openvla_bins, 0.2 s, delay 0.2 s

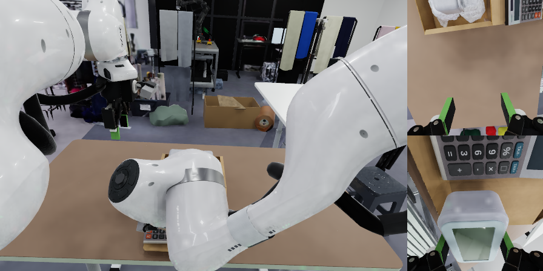R 6 244 607, 37 52 77, 3 -83 55, 74. L -252 -14 687, -5 87 49, -2 49 -87, 72. Camera 588, 5 -87 -48

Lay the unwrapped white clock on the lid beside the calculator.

128 131 133 128 128 128 114 128 128 128 128 128 128 210
